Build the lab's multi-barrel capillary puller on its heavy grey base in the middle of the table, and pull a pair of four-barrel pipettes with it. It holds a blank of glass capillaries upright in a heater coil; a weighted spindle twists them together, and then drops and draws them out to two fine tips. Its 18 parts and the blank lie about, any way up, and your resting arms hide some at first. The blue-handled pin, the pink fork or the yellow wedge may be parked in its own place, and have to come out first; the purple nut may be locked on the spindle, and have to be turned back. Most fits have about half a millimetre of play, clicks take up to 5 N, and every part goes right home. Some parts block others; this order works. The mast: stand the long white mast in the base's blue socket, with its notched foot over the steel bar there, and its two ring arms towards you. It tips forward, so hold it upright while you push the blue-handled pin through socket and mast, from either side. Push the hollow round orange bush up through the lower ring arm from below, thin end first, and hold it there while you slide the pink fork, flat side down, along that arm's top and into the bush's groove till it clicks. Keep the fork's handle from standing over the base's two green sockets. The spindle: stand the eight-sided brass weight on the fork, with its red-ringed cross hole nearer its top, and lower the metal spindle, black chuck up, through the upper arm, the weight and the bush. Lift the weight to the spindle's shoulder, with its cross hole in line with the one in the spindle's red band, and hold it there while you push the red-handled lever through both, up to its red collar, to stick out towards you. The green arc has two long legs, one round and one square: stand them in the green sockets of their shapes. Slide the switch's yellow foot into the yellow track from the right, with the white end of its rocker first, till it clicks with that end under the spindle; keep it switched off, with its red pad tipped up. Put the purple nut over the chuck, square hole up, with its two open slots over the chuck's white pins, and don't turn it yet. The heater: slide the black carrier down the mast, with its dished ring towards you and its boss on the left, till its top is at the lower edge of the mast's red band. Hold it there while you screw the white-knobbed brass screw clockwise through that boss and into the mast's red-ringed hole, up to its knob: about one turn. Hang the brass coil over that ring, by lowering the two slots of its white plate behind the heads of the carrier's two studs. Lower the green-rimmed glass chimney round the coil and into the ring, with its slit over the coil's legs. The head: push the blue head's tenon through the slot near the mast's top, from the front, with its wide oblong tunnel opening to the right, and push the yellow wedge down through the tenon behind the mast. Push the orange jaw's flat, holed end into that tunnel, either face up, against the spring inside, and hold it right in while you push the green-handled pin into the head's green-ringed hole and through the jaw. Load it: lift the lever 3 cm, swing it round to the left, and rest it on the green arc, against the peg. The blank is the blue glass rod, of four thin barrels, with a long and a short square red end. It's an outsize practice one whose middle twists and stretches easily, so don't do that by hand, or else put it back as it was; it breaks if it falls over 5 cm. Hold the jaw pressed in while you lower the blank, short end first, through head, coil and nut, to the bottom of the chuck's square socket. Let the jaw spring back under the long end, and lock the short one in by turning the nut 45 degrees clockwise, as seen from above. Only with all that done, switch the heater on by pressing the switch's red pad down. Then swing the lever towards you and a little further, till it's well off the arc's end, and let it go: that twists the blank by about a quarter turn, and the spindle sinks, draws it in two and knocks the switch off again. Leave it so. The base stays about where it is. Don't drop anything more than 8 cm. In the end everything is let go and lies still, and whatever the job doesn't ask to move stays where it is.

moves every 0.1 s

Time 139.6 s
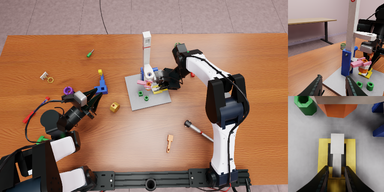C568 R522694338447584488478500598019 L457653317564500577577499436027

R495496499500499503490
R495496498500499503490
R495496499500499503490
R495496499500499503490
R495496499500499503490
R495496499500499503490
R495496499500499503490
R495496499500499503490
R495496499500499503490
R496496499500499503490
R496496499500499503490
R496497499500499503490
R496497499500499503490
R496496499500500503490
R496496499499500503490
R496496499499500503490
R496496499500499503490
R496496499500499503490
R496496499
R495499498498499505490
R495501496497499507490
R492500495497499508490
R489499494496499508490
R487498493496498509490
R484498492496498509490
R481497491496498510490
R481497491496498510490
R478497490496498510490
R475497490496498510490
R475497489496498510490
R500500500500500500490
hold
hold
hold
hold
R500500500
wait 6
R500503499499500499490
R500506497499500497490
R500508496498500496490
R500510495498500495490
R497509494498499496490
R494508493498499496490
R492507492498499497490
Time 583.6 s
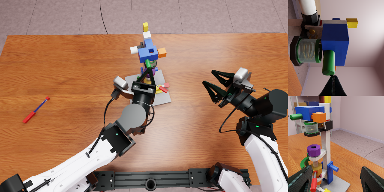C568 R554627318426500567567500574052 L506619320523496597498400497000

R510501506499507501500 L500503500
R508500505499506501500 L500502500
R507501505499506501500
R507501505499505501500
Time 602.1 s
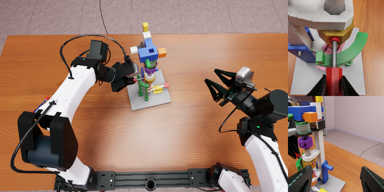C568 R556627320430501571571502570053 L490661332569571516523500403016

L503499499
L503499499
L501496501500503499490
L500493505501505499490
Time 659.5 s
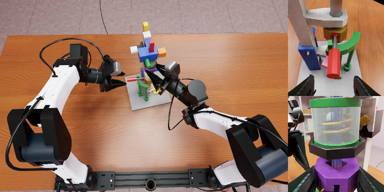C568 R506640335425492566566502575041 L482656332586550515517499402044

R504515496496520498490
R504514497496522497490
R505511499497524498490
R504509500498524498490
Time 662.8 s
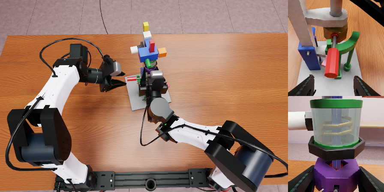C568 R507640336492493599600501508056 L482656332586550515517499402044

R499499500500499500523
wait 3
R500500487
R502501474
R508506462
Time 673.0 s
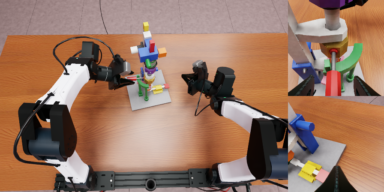C568 R545666343434536566575519564000 L491657334587549511511504401044

R533425476529479516500 L501512501496500501500
R534428471526481512500 L501512501496500501500
R530437471521485508500 L501512501496500501500
R528445473516489506500 L501513501496500501500
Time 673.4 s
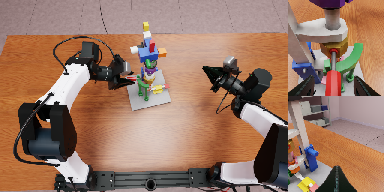C568 R560645339425508566566505575000 L491657334587549511511503401044

R520457478510491504500 L501513501496500501500
R515464482506494503500 L501512501496500501500
R506474488504495501500 L501512501496500501500
R501479493504496500500 L501512501496500501500
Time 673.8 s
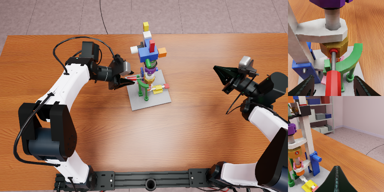C568 R566638335422502563563504578000 L491657334587549511511503401044

R498483496504497499500 L501512501496500501500
R499484498504498499500 L501512501496500501500
R499485498504499499500 L501510501496500501500
R500485499504499499500 L500506501
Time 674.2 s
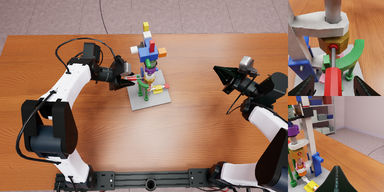C568 R566637334421501562562505578000 L491660334587549509510500401044

R500486499504499499500 L500502502
R500486499503499499500 L500499503
R500487499503499499500 L500499502
R500488499503499498500 L500499502
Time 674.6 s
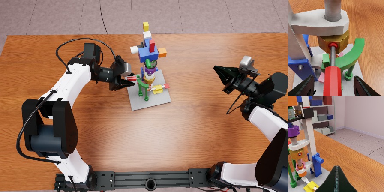C568 R566637334421501562562505579000 L491660334586549509510500401044

R500488499503499498500 L500499503
R500486499504499498500 L500499502
R500485499505499498500 L500499502
R500485499505499498500 L500499502
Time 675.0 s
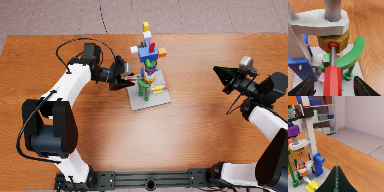C568 R566638334421501562562506579000 L491660334586549509510500401044

R500485499505499498500 L500499502
R500485499505499498500 L500499502
R500486499505500498500 L500499502
R500486500504500498500 L500499503
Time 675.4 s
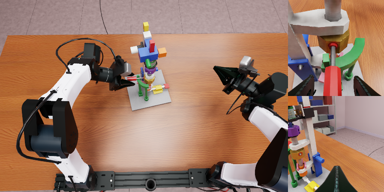C568 R566637334421501561561505579000 L491660334586549509510500401044

R500487500504500498500 L500499502
R500487499504500498500 L500499502
R500486500504500498500 L500498502
R500486500504500498500 L500498502
R500486500504500498500 L500498502
R500486500504500498500 L500498503
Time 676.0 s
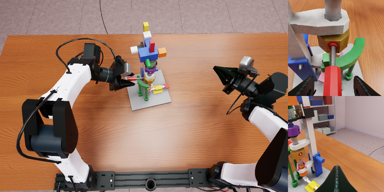C568 R565637334421501561561505579000 L491660334586550509510500401044

R500486500504500498500 L500498503
R501487500504500498500 L500498503
R501488501504500498500 L500499502
R501488501504500498500 L500499502
R501488501504500498500 L500499502
R501489501504500498500
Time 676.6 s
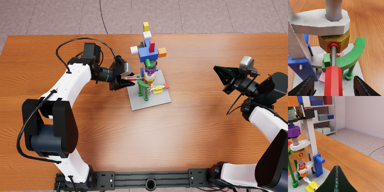C568 R565637334421501561561505579000 L491660334586550509511500401044

R501489501504500498500 L500499502501500500460
R501489501504500498500 L500499501501500500460
R501488501504500498500 L500499501501500500480
R501488501504500498500 L500499501500500500485
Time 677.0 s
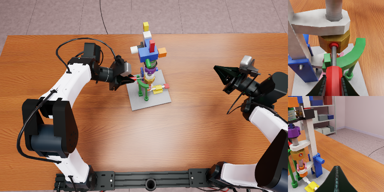C568 R565636334421501561561504579000 L491660334586550509511500401016

R500490500503500498500 L500499500500500500485
R500493500 L500499501500500500485
R500493500503500499500
R501492501503500499500
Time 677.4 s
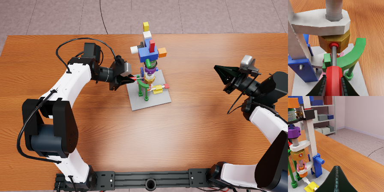C568 R565636334421501561561503579000 L491660334586550509511500401016

R501493501 L500499502
R501495501 L500499502
R501494501
R501495500
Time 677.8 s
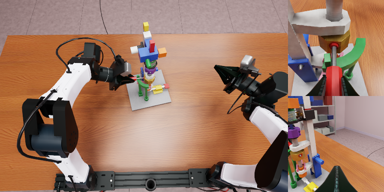C568 R565635334421501561561503579000 L491660334586550509511499401016

R501495500
R501495501
R501494501
R501495501
R501494500
R501495500
R500495501
R501495501
R501494500
R501495500
R500494501
R501495501
R501494501
R501495500
R501494501
R501494501
R501495501
R501494500
R501495501
R501494501 L503494498501499498490
R501495501 L506489496501499496490
R501494500 L507489493501495496490
R501494500 L507489491501492496490
R501495501 L507488487499488497490
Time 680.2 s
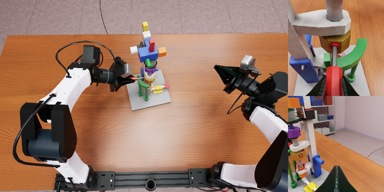C568 R565635334421501561561503579000 L491660334586548515516503401016

R501494501 L508488486497486497490
R501495500 L509487484496482497490
R501494501 L511486483496479497490
R501494501 L512485482496475496490
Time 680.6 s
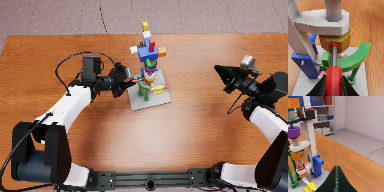C568 R565635334421501561561503579000 L492660331581548533535505406016

R501494500 L514484483496473495490
R501495501 L516482484496471494490
R501495501 L518480486497470493490
R501495500 L520479488499467492490
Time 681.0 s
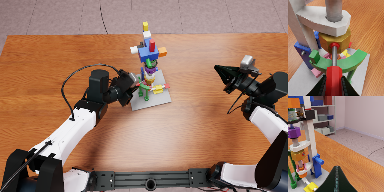C568 R565635334421501561561503579000 L494660326567550555562503421016

R501495501 L521477489501465491490
R501494501 L520476491502463491490
R501495501 L518475493503462490490
R501495500 L517474496504461489490
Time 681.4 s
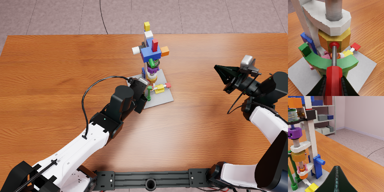C568 R565635334421501561561503579000 L500660322542552574586502450016

R501495500 L515474498505460488490
R501495501 L515473501505460489490
R501495501 L513473503506460489490
R500495500 L511473505507462490490
